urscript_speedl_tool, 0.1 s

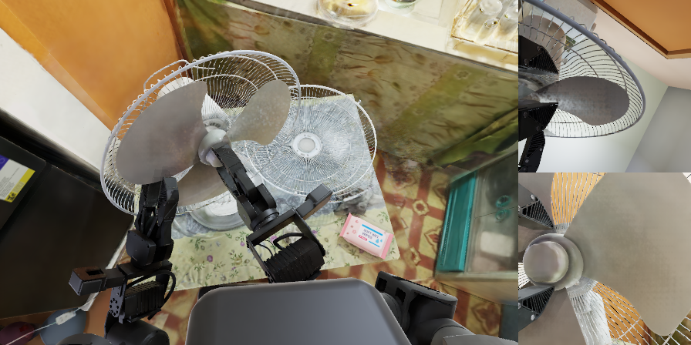R -77 524 227, -55 15 82, -1 98 -18, 66. L -180 502 173, 23 -46 86, 77 -45 -45, 36. Camera 898, 0 94 35, 100 0 0

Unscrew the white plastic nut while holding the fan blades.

speedl(in_tool([0.000, 0.000, 0.000, 0.00, 0.00, 0.00]), a=5) # right
rq_move(101) # right
speedl(in_tool([0.001, 0.006, -0.004, -0.04, 0.01, 0.01]), a=5) # left
rq_move(255) # left
